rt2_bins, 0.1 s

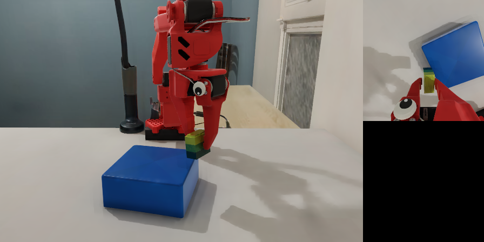R 239 67 87, 5 2 -100, -59 -80 -4, 15. Camera 574 54 215, -95 -5 -30, -5 100 -1

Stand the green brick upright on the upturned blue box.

0 128 124 128 128 129 113 255
